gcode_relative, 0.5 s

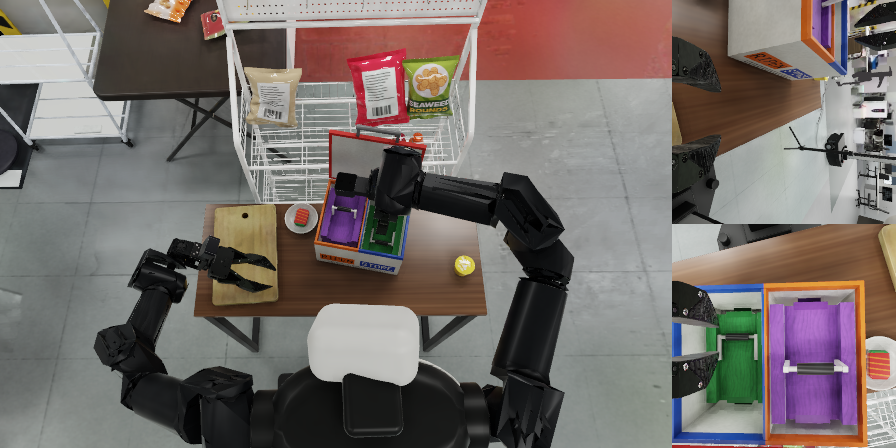R 466 -78 210, 1 2 -100, 97 -23 0, 27. L 362 222 109, -20 -89 -41, -98 22 0, 47. Camera 9 43 1347, 38 0 -93, -3 -100 -1

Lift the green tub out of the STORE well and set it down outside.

T1 G91 G1 X-4.5 Y-7.9 Z-10.8 A-1.4 B-0.1 C0.2 S28.2
T2 G91 G1 X0.0 Y0.0 Z0.0 A0.0 B0.0 C0.0 S48.1
